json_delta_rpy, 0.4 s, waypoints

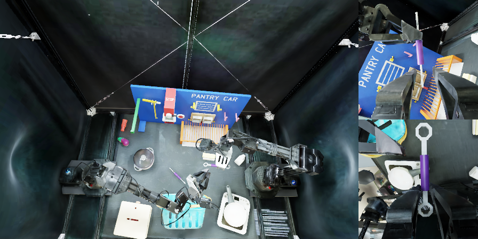R 16 -175 272, -28 1 -96, 89 -36 -27, 11. L -10 -115 246, 69 -72 -3, -40 -34 -85, 23. Camera -231 66 1244, 45 -4 -89, 1 -100 5

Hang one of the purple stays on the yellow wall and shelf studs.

{"right": {"position": {"x": -1.3, "y": 2.4, "z": 3.8}, "rotation": {"roll": 0.9, "pitch": 0.3, "yaw": 0.4}, "grip": 0.00}, "left": {"position": {"x": -3.1, "y": -1.4, "z": 8.9}, "rotation": {"roll": -1.3, "pitch": 0.4, "yaw": -0.5}, "grip": 0.39}}
